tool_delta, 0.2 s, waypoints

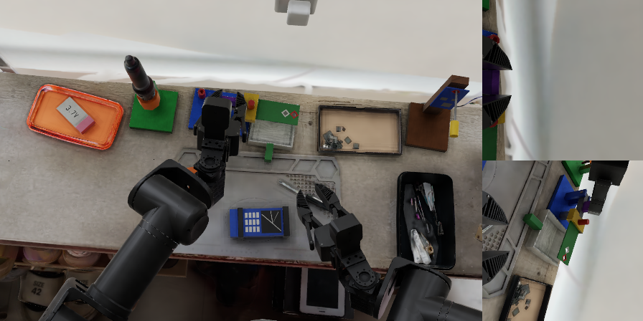R 141 1071 215, -33 46 82, 93 0 38, 30. L -26 1048 413, 14 50 85, 99 0 -16, 30. Camera 1155, 0 97 26, 100 0 0

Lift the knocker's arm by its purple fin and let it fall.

R500500500500500500501 L500500500500500500470
